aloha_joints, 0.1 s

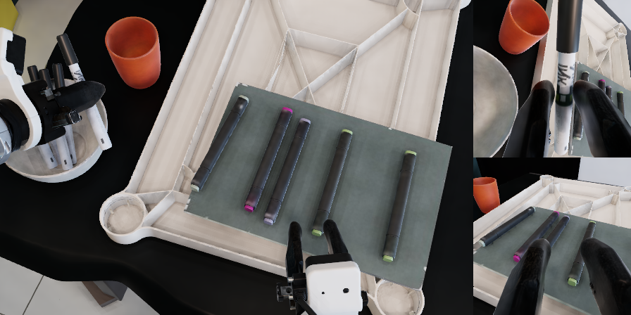R joints -24 -46 55 -25 43 6 -26, 298 -4 138, 79 58 -19, 60 -80 1, 23. L joints -8 33 47 -13 -108 73 49, 291 291 170, 83 -5 -55, 33 -75 57, 13. Camera 92 -40 733, 36 23 -90, 54 -84 0
[-0.134, 0.579, 0.828, -0.221, -1.888, 1.282, 0.864, 0.19, -0.422, -0.811, 0.959, -0.429, 0.757, 0.111, -0.453, 0.32]

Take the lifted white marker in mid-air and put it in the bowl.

[-0.111, 0.714, 0.834, -0.145, -1.954, 1.218, 1.084, 0.00, -0.422, -0.811, 0.959, -0.429, 0.757, 0.111, -0.454, 0.32]
